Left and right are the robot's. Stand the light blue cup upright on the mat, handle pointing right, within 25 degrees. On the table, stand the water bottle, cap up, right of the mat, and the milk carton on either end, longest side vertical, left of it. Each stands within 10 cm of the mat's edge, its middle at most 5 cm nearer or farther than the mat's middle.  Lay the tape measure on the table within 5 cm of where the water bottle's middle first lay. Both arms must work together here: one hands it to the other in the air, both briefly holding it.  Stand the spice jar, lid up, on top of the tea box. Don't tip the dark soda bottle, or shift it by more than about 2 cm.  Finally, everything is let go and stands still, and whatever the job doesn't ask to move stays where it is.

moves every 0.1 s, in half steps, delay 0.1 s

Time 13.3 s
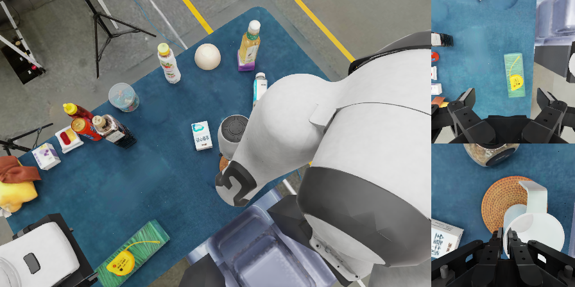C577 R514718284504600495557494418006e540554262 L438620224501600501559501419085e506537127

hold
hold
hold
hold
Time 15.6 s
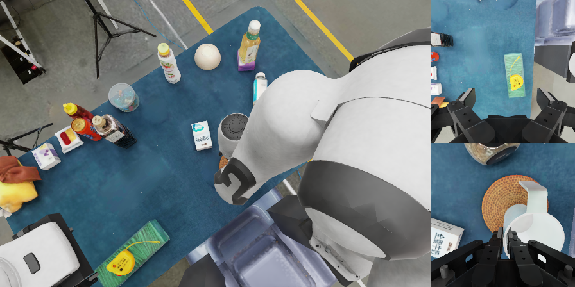C577 R514719284504600494557493418006e540555263 L438620224501600501559501419085e506537127

R492536507
R491536509
R491536509
R491536509
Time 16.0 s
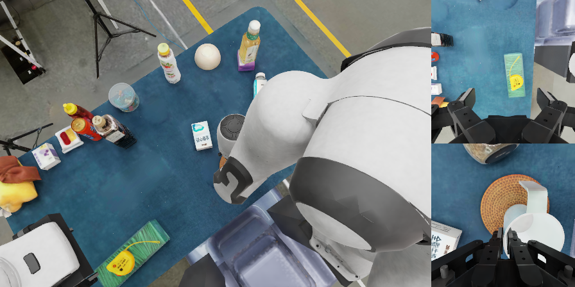C577 R514721284505600494557492418006e539557264 L438620224501600501559501419085e506537127

R491536509
R491538509
R491536509
R492538507
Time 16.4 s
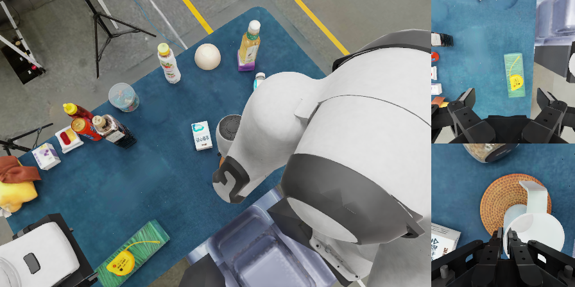C577 R513724284505600493557491418006e538558265 L438620224501600501559501419085e506537127

R500500500500500500495
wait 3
R500500500500500500525
R500500500500500500525
R500500500500500500522
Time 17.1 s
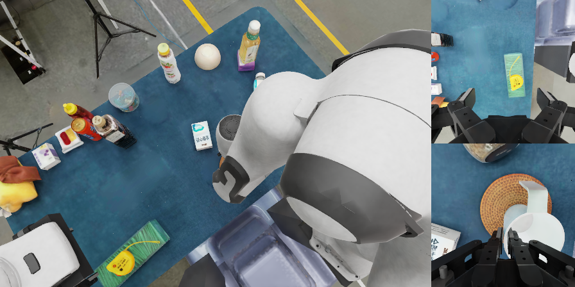C577 R513724284505600493557491418012e538559265 L438620224501600501559501419085e506537127

R500500500500500500513
hold
hold
hold
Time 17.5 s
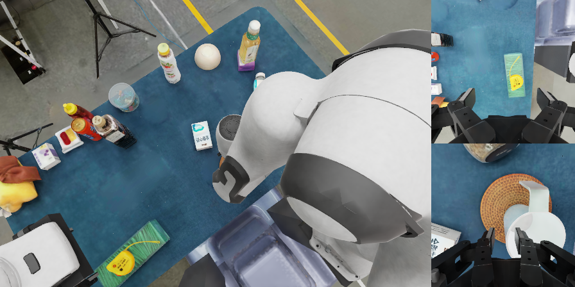C577 R513724284505600493557491418030e538558265 L438620224501600501559501419085e506537127

hold
R500484500500500500540
R499466502500500500540
R496434505500500500540
R498406506500502500540
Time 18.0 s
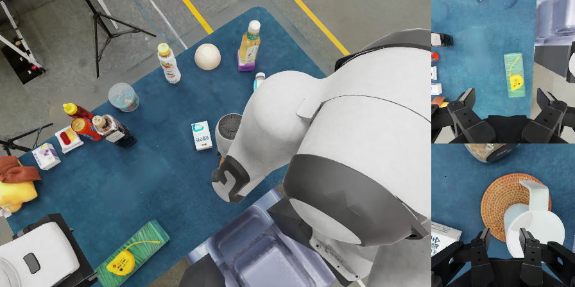C577 R513722284505600493557491418047e539557264 L438620224501600501559501419085e506537127

R509398519501514498534
R516400529503526500525
R525420538502542497516
R528438543502550497507
